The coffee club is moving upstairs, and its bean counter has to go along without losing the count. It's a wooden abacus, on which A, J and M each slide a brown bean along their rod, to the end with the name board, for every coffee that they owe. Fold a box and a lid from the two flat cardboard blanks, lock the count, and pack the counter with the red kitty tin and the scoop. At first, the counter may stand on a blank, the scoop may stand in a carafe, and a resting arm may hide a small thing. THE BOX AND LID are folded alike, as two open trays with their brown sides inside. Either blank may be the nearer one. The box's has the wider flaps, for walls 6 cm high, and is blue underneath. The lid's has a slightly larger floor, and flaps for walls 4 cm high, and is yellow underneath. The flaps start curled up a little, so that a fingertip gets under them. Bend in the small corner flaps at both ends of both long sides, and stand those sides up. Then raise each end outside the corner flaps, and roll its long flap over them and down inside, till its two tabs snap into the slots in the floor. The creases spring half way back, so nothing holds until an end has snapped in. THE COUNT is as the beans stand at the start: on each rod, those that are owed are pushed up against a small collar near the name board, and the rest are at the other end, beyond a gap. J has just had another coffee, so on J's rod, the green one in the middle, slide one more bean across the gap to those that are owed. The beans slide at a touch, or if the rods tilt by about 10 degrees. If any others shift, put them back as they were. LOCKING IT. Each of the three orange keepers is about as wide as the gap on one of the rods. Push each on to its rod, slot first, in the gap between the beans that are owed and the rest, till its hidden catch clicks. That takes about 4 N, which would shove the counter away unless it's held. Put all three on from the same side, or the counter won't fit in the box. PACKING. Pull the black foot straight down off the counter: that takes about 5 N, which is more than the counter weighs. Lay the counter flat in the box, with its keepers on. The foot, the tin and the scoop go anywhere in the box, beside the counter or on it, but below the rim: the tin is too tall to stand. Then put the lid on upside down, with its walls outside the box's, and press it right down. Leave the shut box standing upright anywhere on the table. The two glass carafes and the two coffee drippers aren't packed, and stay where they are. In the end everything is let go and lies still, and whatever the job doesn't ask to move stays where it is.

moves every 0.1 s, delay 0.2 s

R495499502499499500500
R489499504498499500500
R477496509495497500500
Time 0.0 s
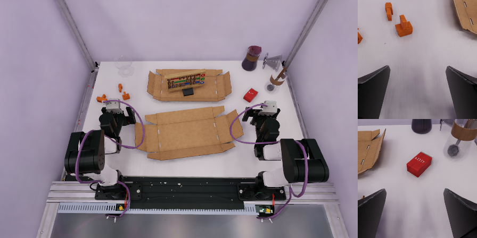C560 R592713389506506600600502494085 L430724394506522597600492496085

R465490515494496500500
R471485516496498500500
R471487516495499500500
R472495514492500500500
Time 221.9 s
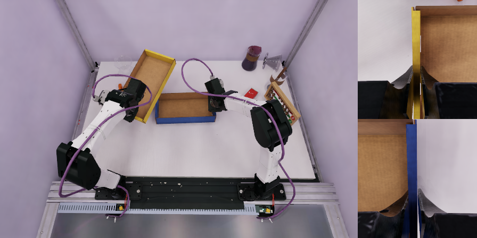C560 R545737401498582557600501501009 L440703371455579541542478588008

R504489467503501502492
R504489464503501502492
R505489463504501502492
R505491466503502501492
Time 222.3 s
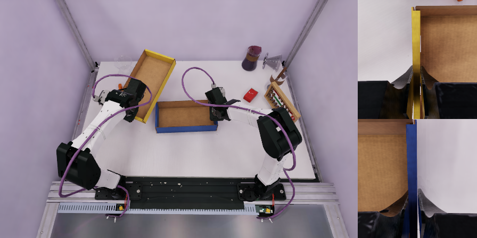C560 R546736388498582557600501502009 L440703371455579541542478588008

R505491463503502501492
R504491463503502502492
R506494464502502501492
R507493462502503502492
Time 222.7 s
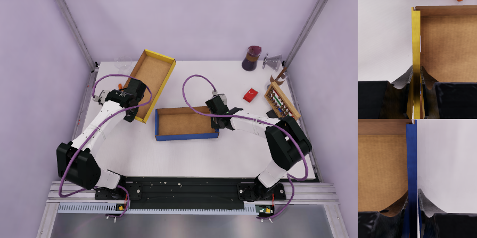C560 R546735376498582558600501502009 L440703371455579541542478588008

R507493462502503502492
R508496464502504501492
R509497460501503501492
R509497459501504501492
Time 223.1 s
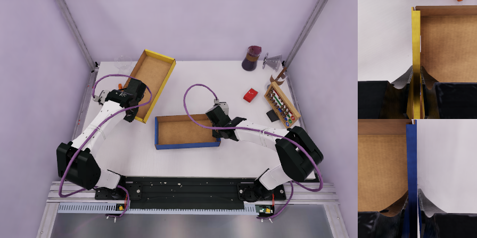C560 R547734364497581559600502503009 L440703371455579541542478588008

R510498463501504500492
R511500465500504500492
R511502471500505500492
R512504476500505499492
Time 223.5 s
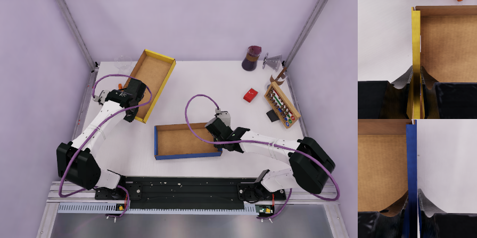C560 R546733353496580559600503504009 L440703371455579541542478588008

R511504479500504499492
R510504483501504499492
R510504484501504499492
R510503488501504499492
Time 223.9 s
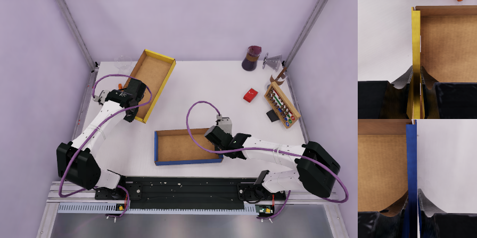C560 R547734347497581559600502503009 L440703371455579541542478588008

R510502491501504499492
R510502492501503500492
R509503490
R509503489
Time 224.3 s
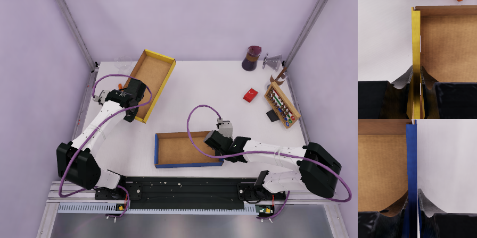C560 R548734344498581559600502501009 L440703371455579541542478588008

R508503489
R509502492501503499492
R509502495501503499492
R509501498501503499492
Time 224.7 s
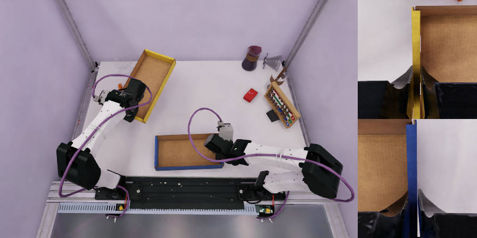C560 R548735341497581559600503502009 L440703371455579541542478588008

R509501499501502499492
R509501499
R509501499
R508500499
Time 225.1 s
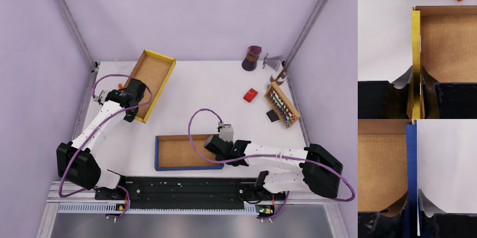C560 R548736340497581559600503501009 L440703371455579541542478588008

R508500499
R507500499
R507501500
R507501500
R506501500
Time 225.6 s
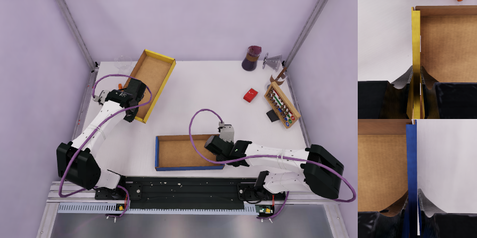C560 R549735340497581559600503501009 L440703371455579541542478588008

R506500500
R505500500
R506500500
R506500500
R506500500
R506500500
R506500500
R505500500
R503500500
R502501500
R502501500
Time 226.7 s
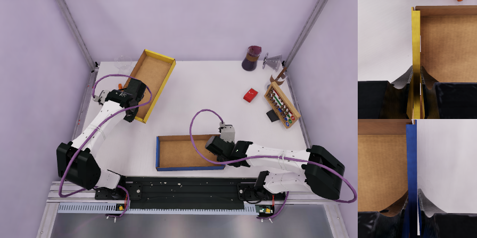C560 R549735340498580559600502500009 L440703371455579541542478588008

R502501500
R502501500
R502501500
R502501500
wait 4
R500501500 L505502515499506501493
R500502500 L511504529498512502493
R500503500 L514505534498514502493
R500502500500500499522 L518501544500518501493
R500502501501500499522 L520496548502520499493
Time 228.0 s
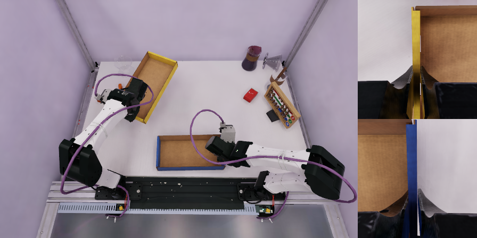C560 R550736340499580559600502499009 L442706375454580540548484586008

R500502501501500499520 L519493545503519498493
R500487501 L520495547502520498493
R499472500 L521496546501521498493
R498464500 L520496545501520498493
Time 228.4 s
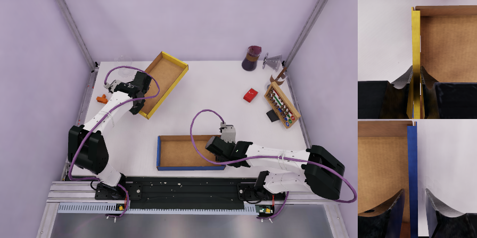C560 R551736340499580560600502498029 L445708385459580545561487578008

R496453501 L521496548502521498493
R499452499 L521496548501522499493
R503458496498499497500 L521495546502521498493
R510460500498498497505 L522495549502522498493
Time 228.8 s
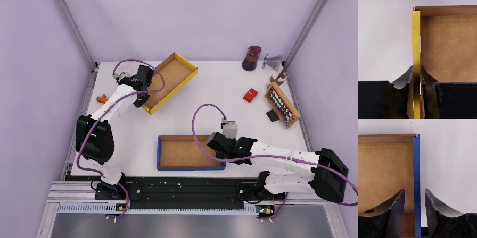C560 R549724341498579561600504498029 L450711396466581548574491567008

R516462504499497497505 L522496549501523498493
R518468505499496497500 L520494545502520498493
R523472510500494497513 L520496544502520498493
R526478514499490497513 L518497539502520498493
